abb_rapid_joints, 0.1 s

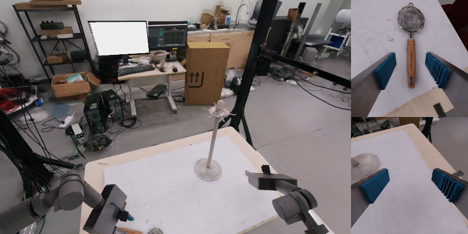R joints 113 -87 73 77 -6 -54 -158, 512 -381 97, 73 -1 -68, -3 -100 -3, 74. L joints -108 -70 144 -102 -43 79 45, 307 176 63, -7 -40 -91, -99 16 0, 49. Torso joints 83. Base. Camera 56 1 773, 80 -1 -61, 0 -100 1
T_ROB_R: MoveAbsJ [113.1,-87.4,73.4,77.5,-5.9,-53.9,-157.8], vmax, fine, tool0;
T_ROB_R: g_MoveTo 74.0;
T_ROB_L: MoveAbsJ [-108.0,-70.3,144.2,-102.4,-42.8,79.4,44.6], vmax, fine, tool0;
T_ROB_L: g_MoveTo 49.3;
Set_torso [83.0];
Set_base [0.0,0.0,0.0];

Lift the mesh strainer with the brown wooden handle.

T_ROB_L: MoveAbsJ [-107.6,-70.8,144.6,-101.8,-42.1,78.9,44.6], vmax, fine, tool0;
T_ROB_L: g_MoveTo 48.1;
Set_base [0.0,-0.2,0.0];
